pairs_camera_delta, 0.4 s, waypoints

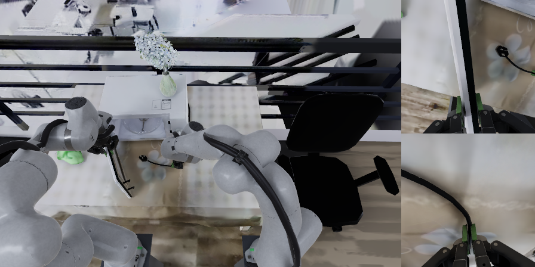R -143 169 1290, -36 59 72, 24 81 -54, 7. L -414 86 1086, 0 55 83, 91 -35 23, 22. Camera 1201, 0 -55 -84

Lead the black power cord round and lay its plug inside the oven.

R: position x=-49 y=+2 z=+1 rotation rx=+0.2 ry=+3.2 rz=+4.1 grip=-7 | L: position x=+0 y=+0 z=+0 grip=-21
